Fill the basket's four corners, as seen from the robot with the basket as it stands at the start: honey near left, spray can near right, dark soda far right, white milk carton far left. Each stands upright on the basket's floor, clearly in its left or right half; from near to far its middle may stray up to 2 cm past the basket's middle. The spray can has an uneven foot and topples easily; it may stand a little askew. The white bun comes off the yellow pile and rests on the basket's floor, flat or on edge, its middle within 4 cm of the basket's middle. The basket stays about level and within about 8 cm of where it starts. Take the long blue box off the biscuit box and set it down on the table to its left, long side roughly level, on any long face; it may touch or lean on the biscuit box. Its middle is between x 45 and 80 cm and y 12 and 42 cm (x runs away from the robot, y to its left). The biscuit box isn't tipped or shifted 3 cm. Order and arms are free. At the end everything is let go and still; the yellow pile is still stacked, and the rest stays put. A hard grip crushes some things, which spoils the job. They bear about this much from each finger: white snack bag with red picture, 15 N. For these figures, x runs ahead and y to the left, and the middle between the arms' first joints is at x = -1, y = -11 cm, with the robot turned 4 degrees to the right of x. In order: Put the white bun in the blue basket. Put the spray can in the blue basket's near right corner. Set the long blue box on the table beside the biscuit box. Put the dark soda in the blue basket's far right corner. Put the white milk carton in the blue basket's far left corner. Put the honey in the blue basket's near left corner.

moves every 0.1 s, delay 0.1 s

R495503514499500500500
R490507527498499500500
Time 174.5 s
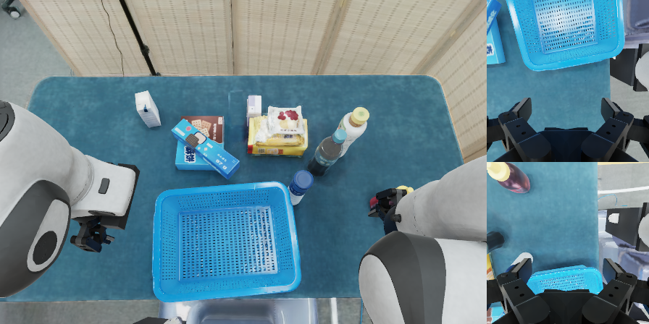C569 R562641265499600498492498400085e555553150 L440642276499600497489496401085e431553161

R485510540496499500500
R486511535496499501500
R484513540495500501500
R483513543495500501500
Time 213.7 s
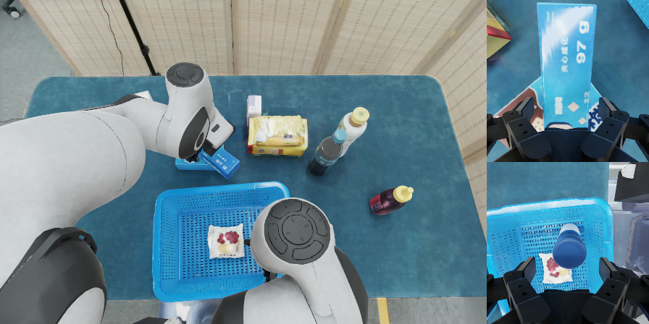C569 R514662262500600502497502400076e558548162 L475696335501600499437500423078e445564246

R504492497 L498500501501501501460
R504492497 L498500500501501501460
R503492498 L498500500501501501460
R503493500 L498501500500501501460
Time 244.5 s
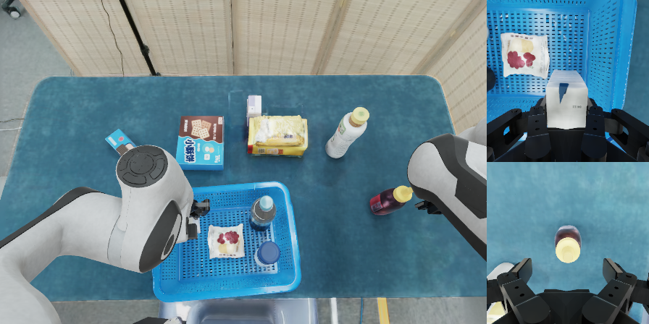C569 R601664298500600500498500400085e564547199 L467680283501600498400501491037e439545195

R500498498 L497524495
R499499498 L496520496
R499499498 L495517496502500502490
R499499498 L494515496502500502490
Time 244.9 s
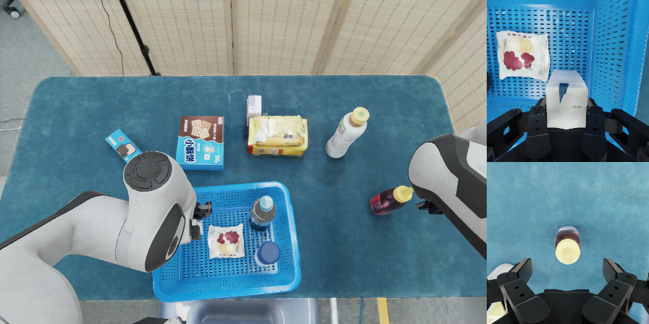C569 R601664298501600500498500400085e564547199 L468687283502600498401502490037e439546202

R499499498 L494515496502501503490
R499499498 L493515495502500503490
R498499498 L493513495502500502490
R498499498 L493510495502500502490
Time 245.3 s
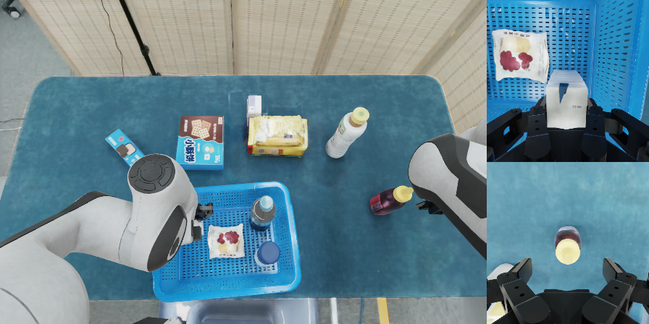C569 R601664298501600500498500400085e564547199 L468689283502600498400501490037e440546206

R498499498 L493507496502500502490
R498499498 L493505496503500502490
R498500498 L493504496503500502490
R498500498 L493504495503500502490
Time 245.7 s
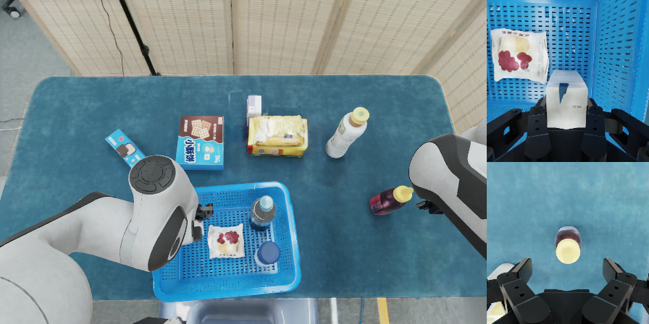C569 R601664298501600500498500400085e564547199 L468691283502600498401501490037e440546207

L494504495
L495502496
L497500498
hold
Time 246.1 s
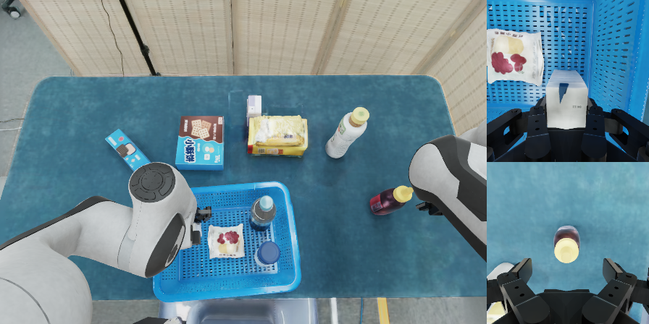C569 R601664297500600500498500400085e564547198 L466692282500600499400500490037e440546207

L500498500
L500497500
L500498500
hold
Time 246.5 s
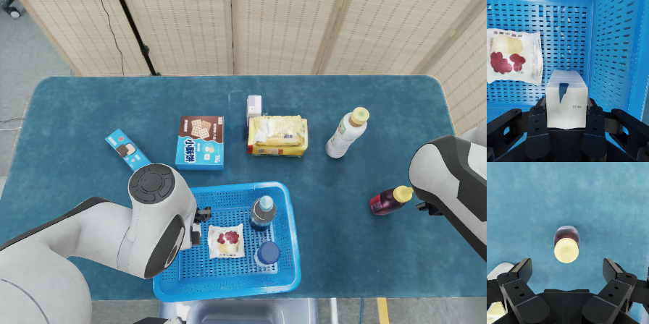C569 R601664297500600500498500400085e564547198 L466692282500600500401500490037e440546207

hold
hold
hold
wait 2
R500506501500500500481 L500500500499500500533
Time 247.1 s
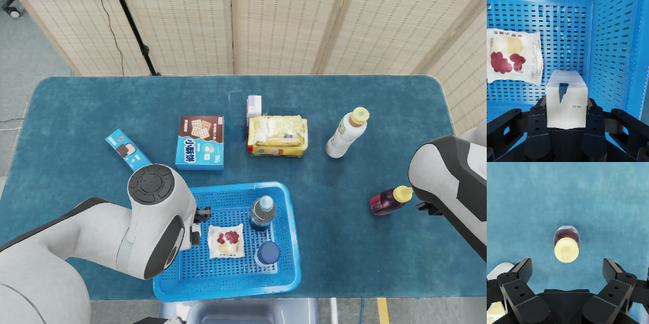C569 R601664297500600500498500400085e564547198 L466692282500600501400500490037e440546206

R500511502500500500481 L500500500499500500533
R501521502500500500484 L500500500499500500533
R501530503500500500494 L500500500499500500525
R501535503 L500495499499500500516
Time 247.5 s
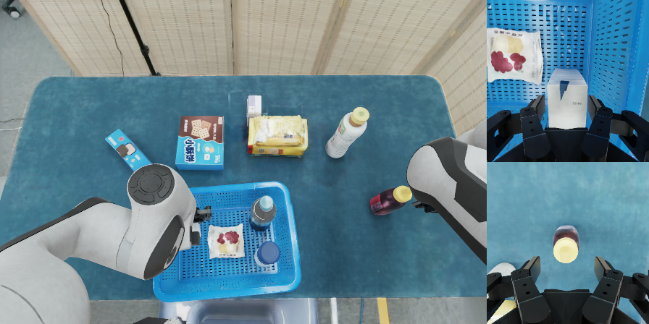C569 R601665297500600500498500400066e564547198 L466691282500600501400500490054e440546206

R501537504 L500490499499500500508
R501533504 L500477499
R501529505 L501465499
R500522505 L502456499
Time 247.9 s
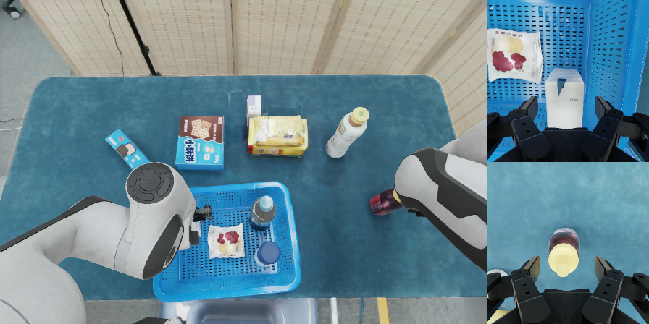C569 R601674296501600499498499400066e565548203 L466690282499600501400500490070e440546204

R500516505 L503452499
R500511505 L504464497
R500508505 L505478496499501497500
R500506505502500502460 L506492495498502497500
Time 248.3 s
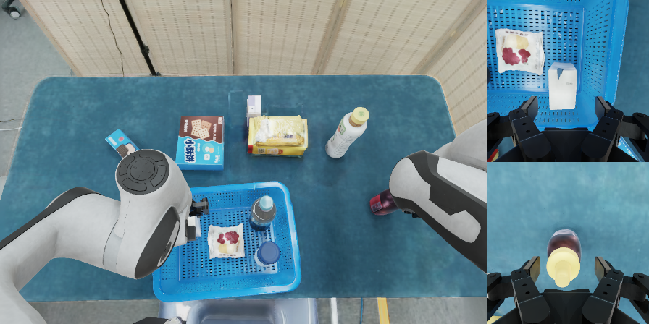C569 R601678297502600499498499400066e565549206 L465676283497600502401497489070e438546191

R499505505501500502460 L506500495497502497500
R500506504501500502460 L506503496497502497500
R500506504501500502460 L506503496497501497500
R500505504501500501460 L505503497497501497500
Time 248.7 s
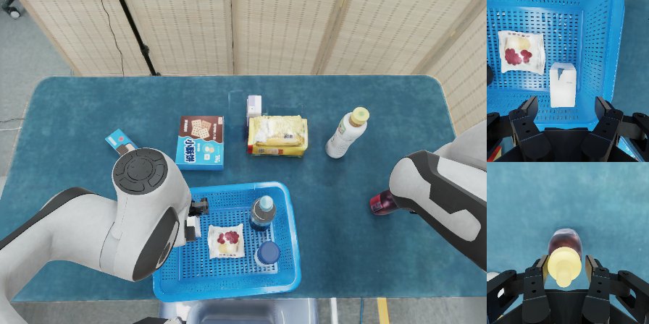C569 R601678297501600499498499400040e565549207 L465675283498600502401498490070e438546188

R501505502500500501463 L504502499498501498500
R501505502500500500464 L502502500
R501505502500500500464 L501501501
R501505502 L501500502
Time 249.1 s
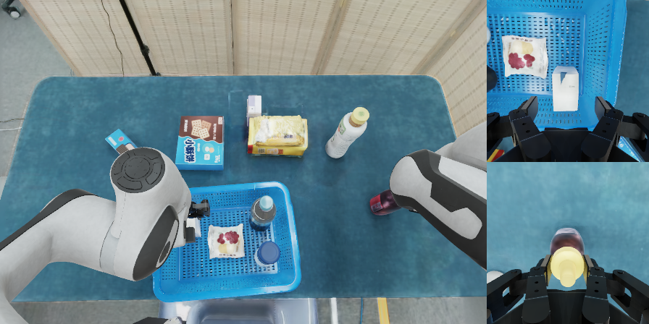C569 R601678297500600500498500400036e565549207 L466675282500600500400500491070e437546189

R501505502 L501500502
R501505502 L501499502
R501505502 L501499502
R501493502
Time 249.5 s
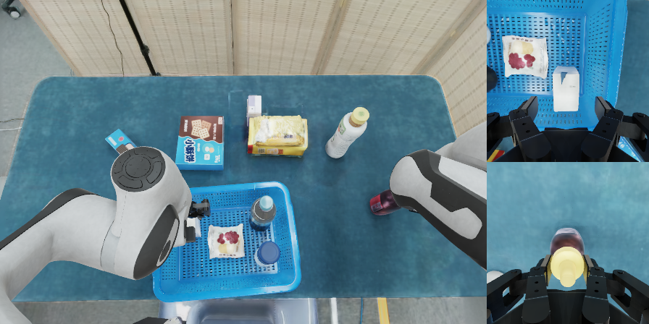C569 R601678297500600500498500400036e565549207 L466675282500600500400500491070e437546189

R501483502
R501476502
R501475501
R501470501
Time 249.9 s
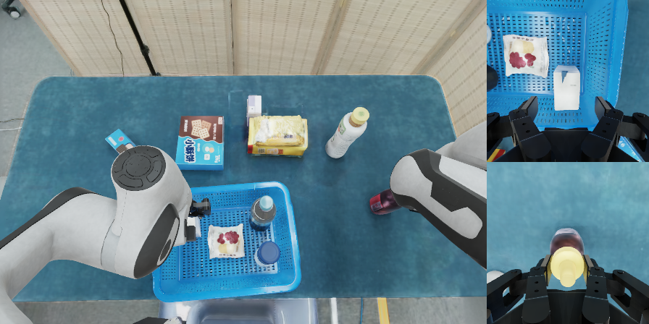C569 R601678298500600500498500400036e565549207 L466675282500600500400500491070e438546190

R500466500
R500465499
R500465499
R501467498
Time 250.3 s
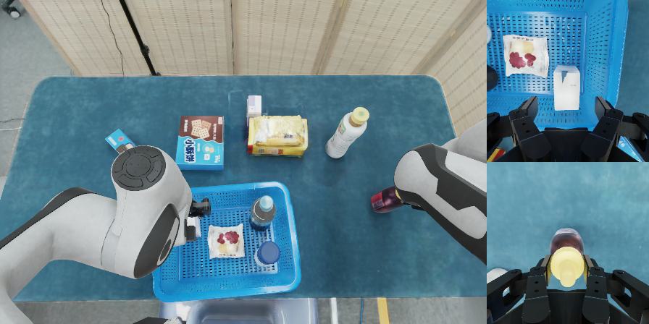C569 R601675298499600500498500400036e565548205 L466675282500600500400500491070e438546190

R501468498
R501470498
R501470497
R502473497
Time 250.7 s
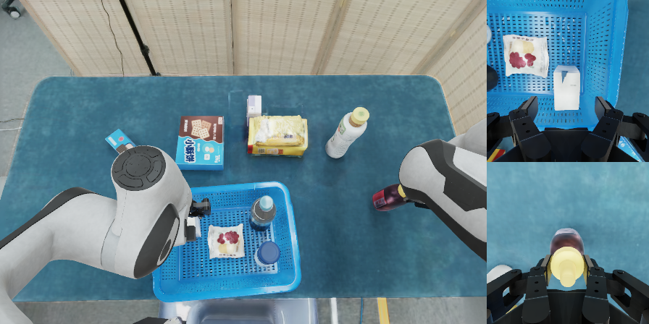C569 R601671298499600500498500400036e565548203 L466675282500600500400500491070e438546190

R502475497
R502478497
R502479497
R502480497
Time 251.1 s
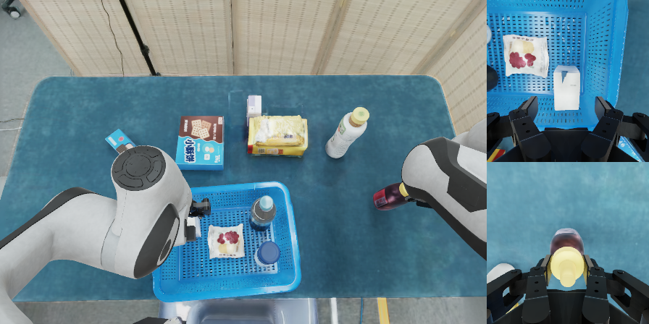C569 R600670298498600500498500400036e565548202 L466675282500600500400500491070e438546190

R502480497
R502482498
R501486498
R501493498
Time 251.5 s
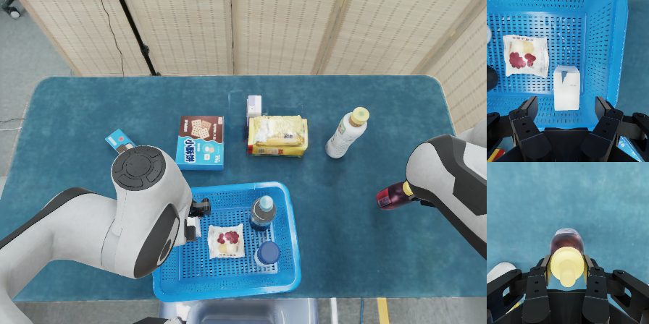C569 R601666298500600500499500400036e564547200 L466675282500600500400500491070e438546190

hold
R500504499
R500505500
R500505500
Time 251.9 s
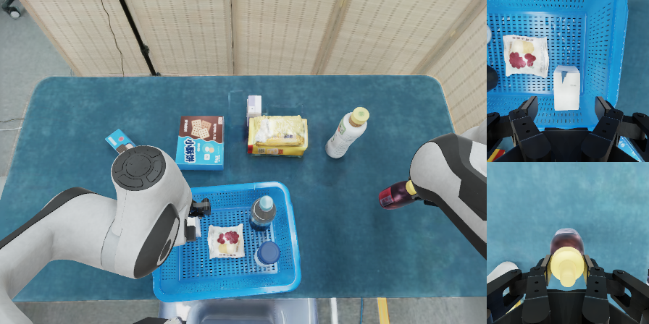C569 R601663298500600500498500400036e564547198 L466675282500600500400500491070e438546190

R500505500
R500504500
R501503501
R501502502
R501501502
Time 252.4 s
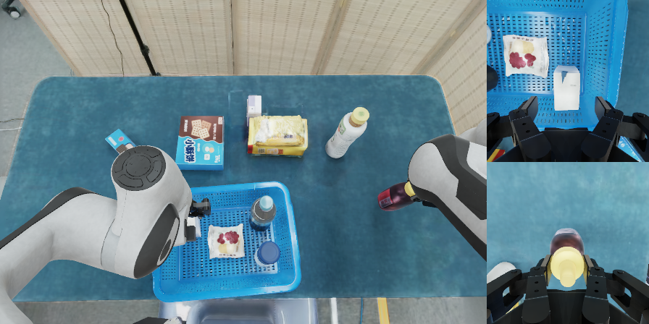C569 R601665297500600499498499400036e564547199 L466675282500600500400500491070e438546190

R501500502
R501499502
R501499502
hold
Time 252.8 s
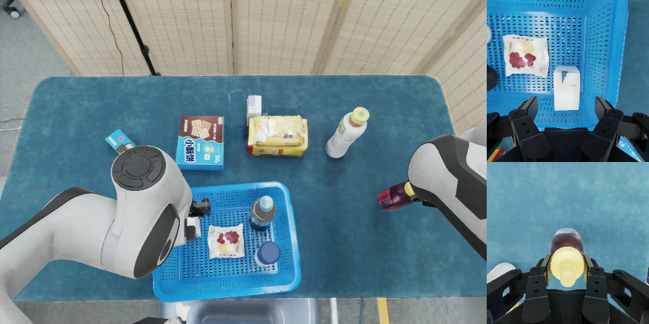C569 R601665297500600500498500400036e564547199 L466675282500600500400500490070e438546190

hold
hold
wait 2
R497485499 L489493505500498500515
R494471497 L478486509500496500515
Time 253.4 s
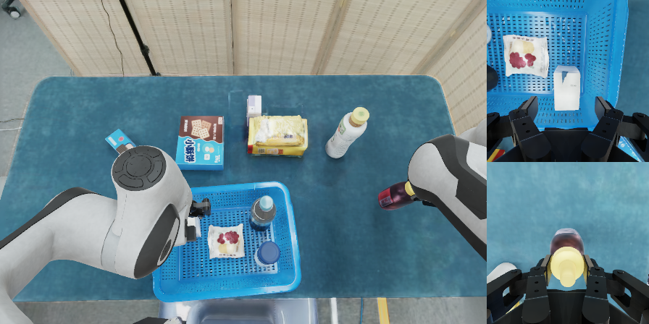C569 R601665298500600500498500400036e564547198 L466675282500600500400500490072e437546190

R492456496 L469480514500495500512
R492457494 L471480513501496500500
R486456489 L469477514501497500500
R479458485 L468477513501498500500
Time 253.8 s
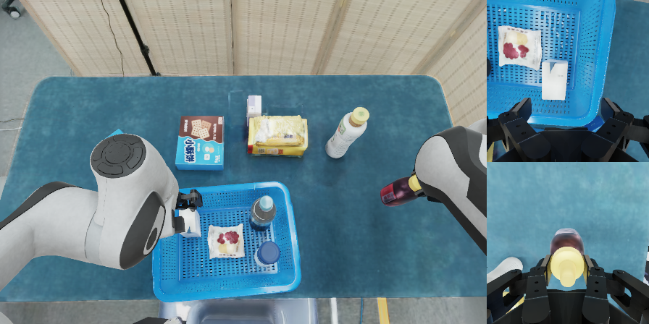C569 R600658298500600501498501400036e563546195 L461672285500600499401500484085e437546188

R473458481 L464475515501498500500
R476466484 L470479512
R472469481 L469478513500499501500
R468472478 L468478513500498501500
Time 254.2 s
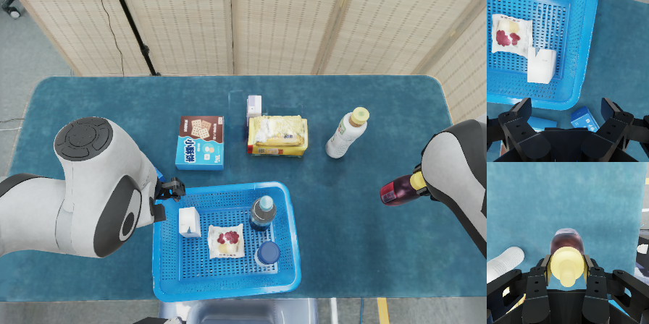C569 R594647296500600501498501400036e561545187 L452667289501600500402501479085e436546186

R462474475 L465475515500497501500
R467480477 L470479512
R464482475 L469479512501499500500
R462485473 L468478513500498500500
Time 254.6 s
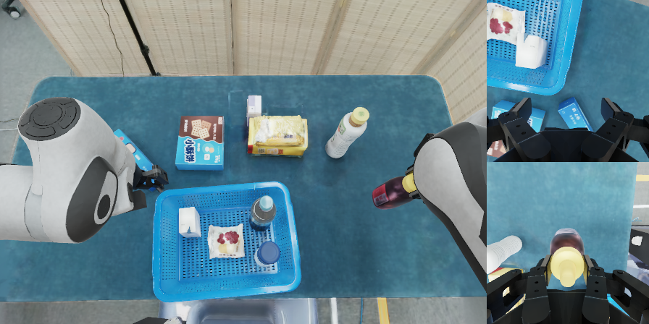C569 R585639292500600501498501400036e559546178 L443660293500600499404500473085e436546185

R457485470 L464476514500498500500
R463488474 L470479512
R461488474 L469479513500499501500
R459489473 L468479513500498501500
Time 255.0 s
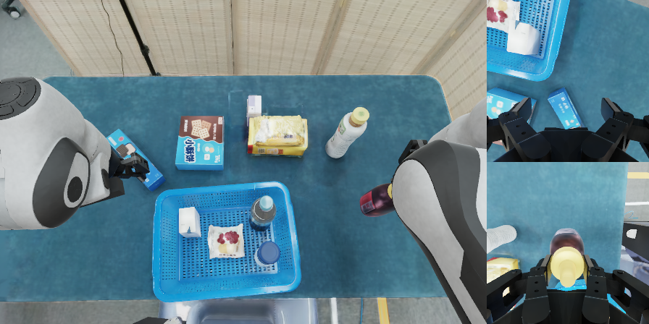C569 R576636287502600500498500400036e557546171 L435655296501600500405501469085e435546185

R454490472 L465478515500498501500
R461492475 L470482513
R459491475 L479489510
R458491475 L488496507
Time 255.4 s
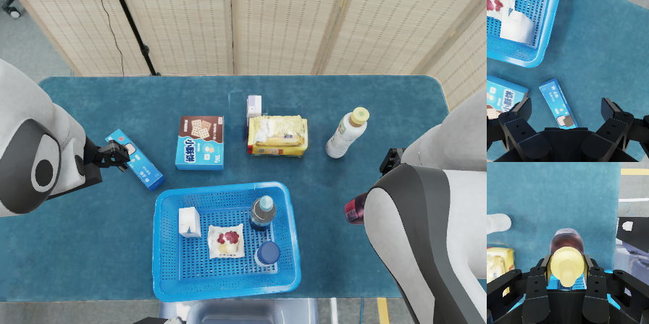C569 R564633282502600500498500400036e556548163 L426648299500600501407501465085e435546186

R453490474499501503490 L494500504
R460491478 L495501503
R459491478 L495501503
R458491478 L495500503
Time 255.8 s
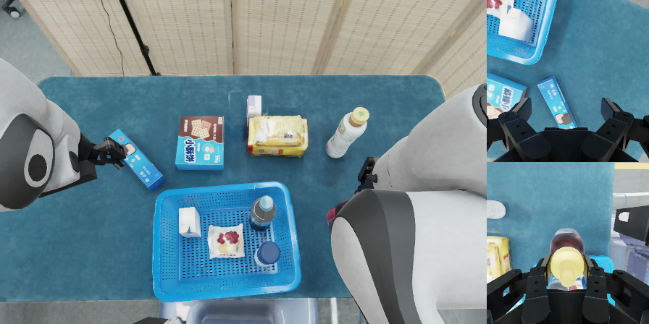C569 R554631278502600500498500400036e555550158 L425648300500600500407501464085e435546186

R453491477 L496499503
R461492480 L497499502
R459491480
R458491480
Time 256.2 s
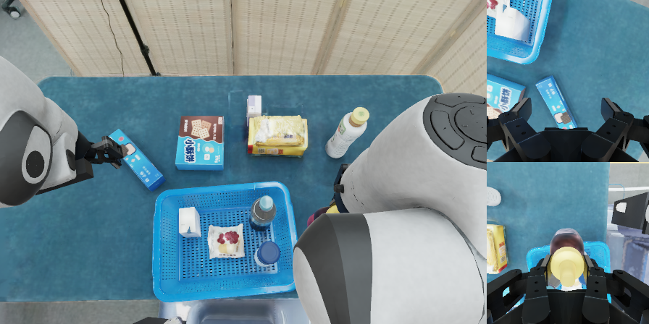C569 R542629274502600501498501400036e555551155 L424648300500600500406500466085e434546187

R453490480 L502500500
R461491482 L502500499
R459489483 L502500499
R457487485
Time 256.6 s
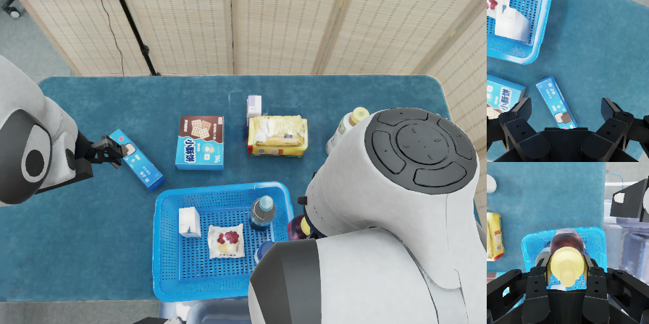C569 R530628270502600501498501400036e555552152 L424648301500600500406500467085e434546188

R452485485
R459486488
R458486488498499502490
R456487490498500502490
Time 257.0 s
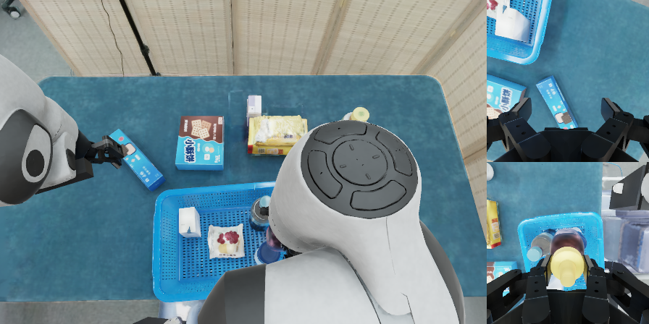C569 R519626267502600502498502400036e555552151 L424648301500600500406500467085e434546188

R451487490497500503490
R458489492497500503490
R456489492496500502490
R454490493496500502490
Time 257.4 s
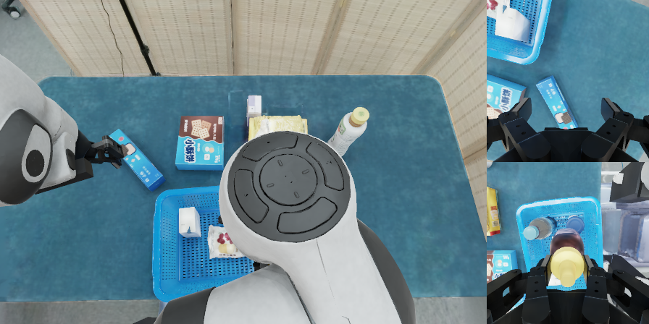C569 R507624264502600504498504400036e554552153 L424648301500600500406500467085e434546188

R448490493496500502490
R456491494496500502490
R455494494496500502490
R454497494496500503490
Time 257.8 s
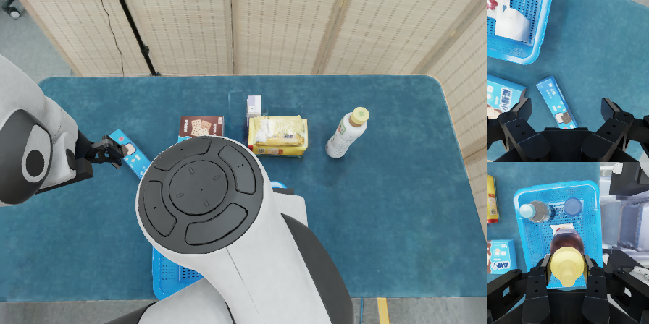C569 R495623263502600504498504400036e553550156 L424648301500600500406500467085e434546188

R449500493496500503490
R456499495496500503490
R456507496497500503490
R457514497497500503490
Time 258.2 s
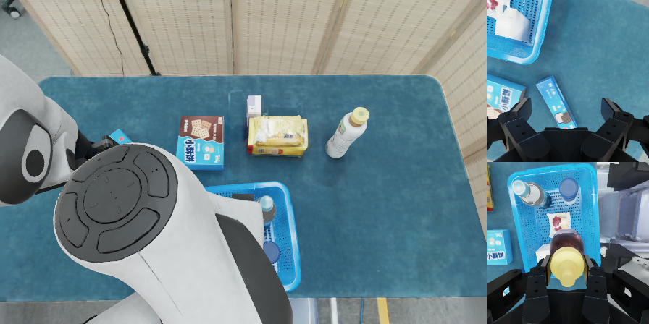C569 R484624261502600502498503400036e550549161 L424648301500600500406500467085e434546188

R455522497497500503490
R463518497497500503490
R469524498497500502490
R475530499498500502490
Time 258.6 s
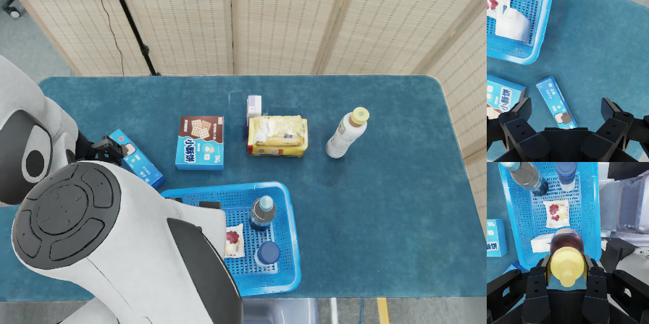C569 R475629260502600502498502400036e548548166 L424648300500600500406500467085e434546188

R477537500
R484532500
R490536499
R495539500
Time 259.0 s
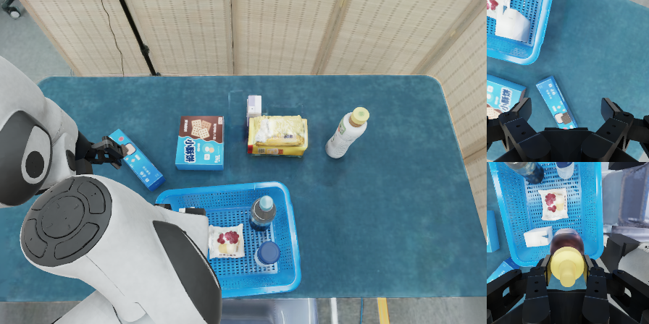C569 R468640260500600501498501400036e546547173 L424648300500600500406500467085e434546187

R497544500
R498537500
R499539499
R499540500
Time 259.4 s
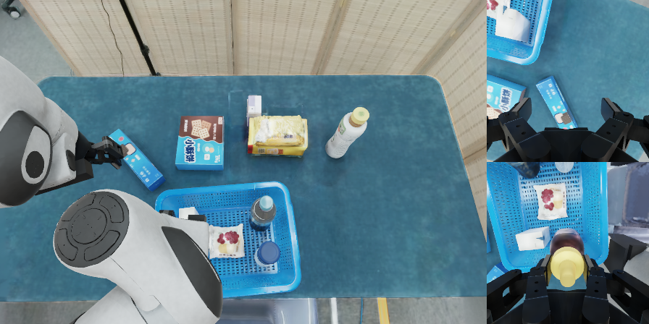C569 R467652260500600500498500400036e545546179 L424648300500600500406500467085e434546187

R499543501
R499537501
R499535500
R499530501
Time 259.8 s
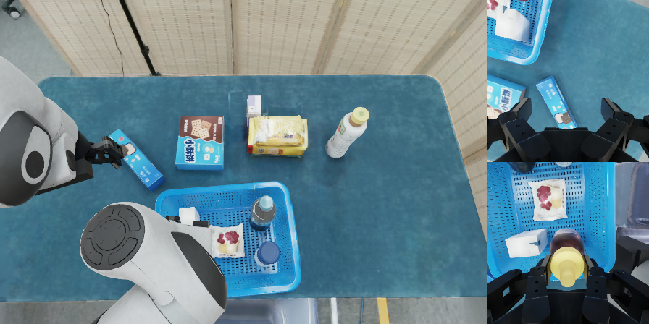C569 R467663260500600501498501400036e543547185 L424648300500600500406500467085e434546187

R498526501
R499522501
R499519500
R499516500
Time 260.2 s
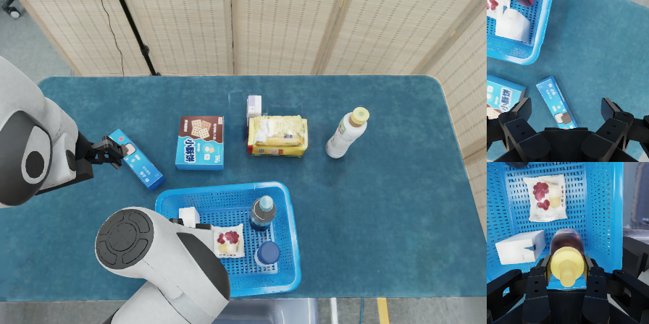C569 R467671260500600500498500400036e542547191 L424648300500600500406500467085e434546187

R499513500
R499512500
R499511500
R500512500
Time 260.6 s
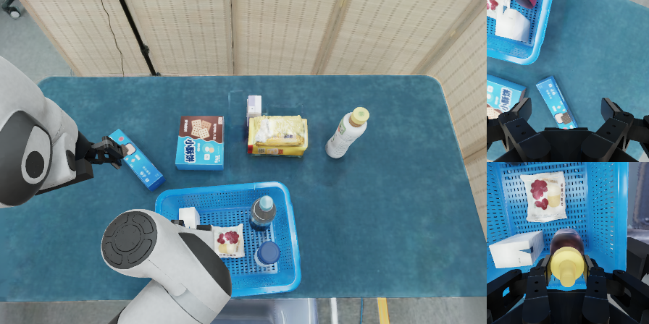C569 R467674260500600500498500400036e542547195 L424648300500600500406500467085e434546187

R500510500
R500507500
R500504500
R500502500
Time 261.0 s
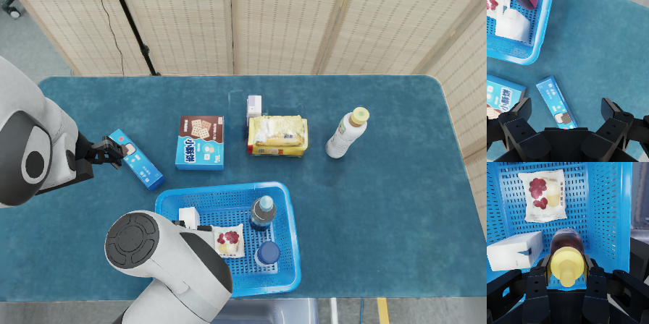C569 R467677260500600500498500400036e542548197 L424648300500600500406500467085e434546187

hold
hold
hold
hold
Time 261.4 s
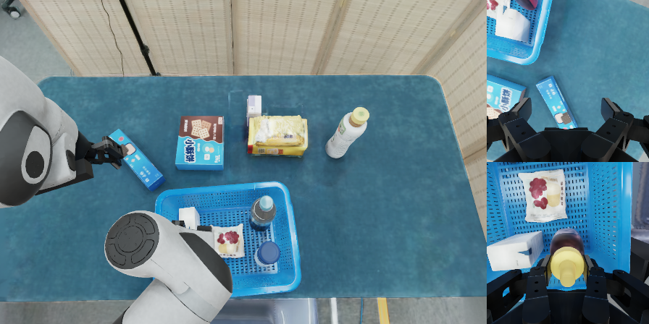C569 R467677260500600500498500400036e542548197 L424648300500600500406500467085e434546187

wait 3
R501502499
R501502499
R501502499
R501502499499500500530
R501502499499500500530
R501502499499500500530
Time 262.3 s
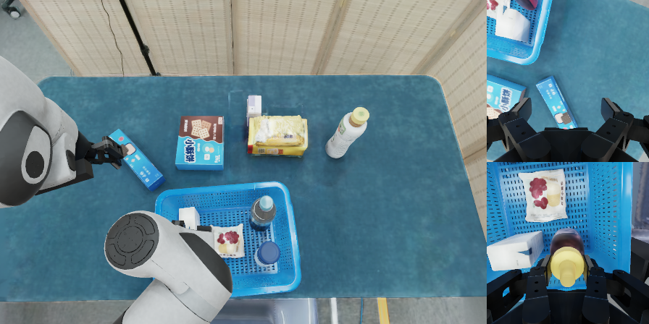C569 R466677260500600501498501400040e542548197 L424648300500600500406500467085e434546187

R501501499499500500523
R500500500500500500514
R500499500500500500505
hold
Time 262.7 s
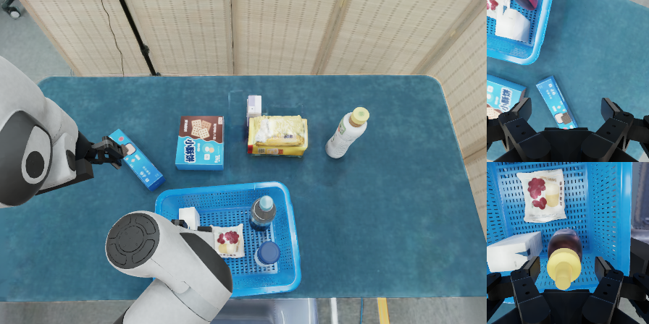C569 R467677260500600500498500400066e542548197 L424648300500600500406500467085e434546187

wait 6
R500493500
R500487500
R500474500
R500461500
R501451499
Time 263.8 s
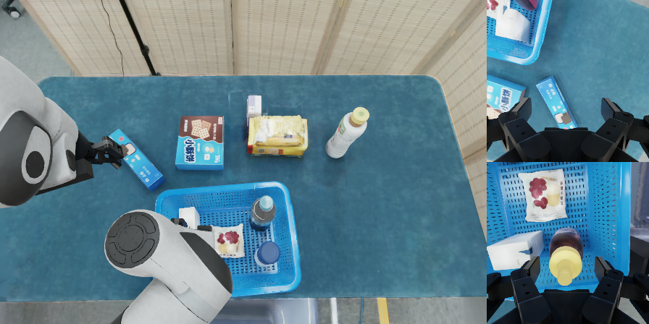C569 R466676260499600500497500400066e542548196 L424648300500600500406500467085e434546187

R501446498
R501459496
R501474494
R501488493
